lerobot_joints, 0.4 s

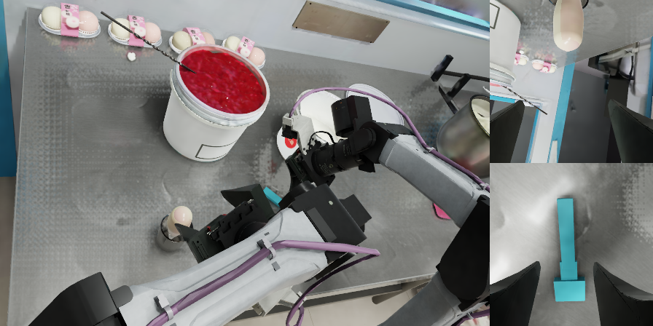R joints -1 103 78 -47 -14 -39, 374 -295 83, 30 24 -92, 64 -76 2, 54. L joints -69 117 117 -86 -33 79, 253 -16 210, 53 14 -84, -50 85 -17, 86. Camera 12 196 704, 50 -45 -74, -23 -89 38
{"right_j1.pos": -0.9, "right_j2.pos": 102.6, "right_j3.pos": 77.8, "right_j4.pos": -47.3, "right_j5.pos": -13.7, "right_j6.pos": -38.8, "right_grip.pos": 62, "left_j1.pos": -69.4, "left_j2.pos": 117.2, "left_j3.pos": 117.3, "left_j4.pos": -86.1, "left_j5.pos": -32.9, "left_j6.pos": 78.6, "left_grip.pos": 99}

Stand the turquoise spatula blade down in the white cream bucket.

{"right_j1.pos": 0.3, "right_j2.pos": 106.6, "right_j3.pos": 81.0, "right_j4.pos": -49.9, "right_j5.pos": -9.1, "right_j6.pos": -39.4, "right_grip.pos": 62, "left_j1.pos": -69.4, "left_j2.pos": 117.2, "left_j3.pos": 117.3, "left_j4.pos": -86.1, "left_j5.pos": -32.9, "left_j6.pos": 78.6, "left_grip.pos": 100}
